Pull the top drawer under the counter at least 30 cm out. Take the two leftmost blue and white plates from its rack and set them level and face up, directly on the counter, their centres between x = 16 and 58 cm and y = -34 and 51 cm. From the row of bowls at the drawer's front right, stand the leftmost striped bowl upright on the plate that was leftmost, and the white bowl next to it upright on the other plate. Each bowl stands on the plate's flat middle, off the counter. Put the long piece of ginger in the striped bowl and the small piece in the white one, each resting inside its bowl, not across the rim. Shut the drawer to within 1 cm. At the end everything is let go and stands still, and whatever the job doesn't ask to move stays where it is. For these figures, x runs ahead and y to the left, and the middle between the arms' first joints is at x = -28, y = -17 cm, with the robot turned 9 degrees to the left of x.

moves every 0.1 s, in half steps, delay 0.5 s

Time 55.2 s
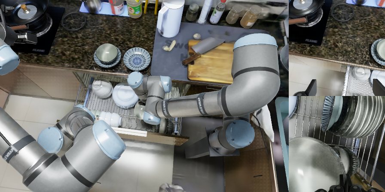C568 R513763346526596492597475506007 L375662379496588547600501506087

R472436705505500540493
R467464720505500530493
R468490730504500522493
R468506734503500516493
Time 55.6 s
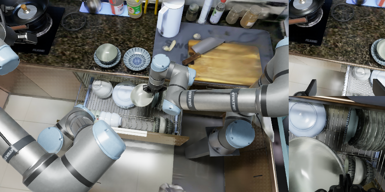C568 R511744361489599497599511505007 L375662379496588547600501506087

R469514720501500512493
R471516703501500510493
R478516664501500508493
R483514630501500506493
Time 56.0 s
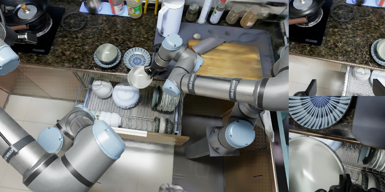C568 R508737385473596498596527505007 L375662379496588547600501506087

R487510585
R493508553
R494504529
R495504514
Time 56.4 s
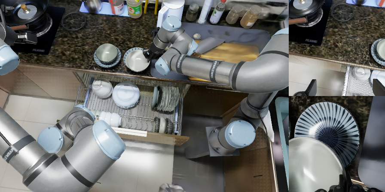C568 R504738408469595499595531506007 L375662379496588547600501506087

R497502506
R496502502
hold
hold
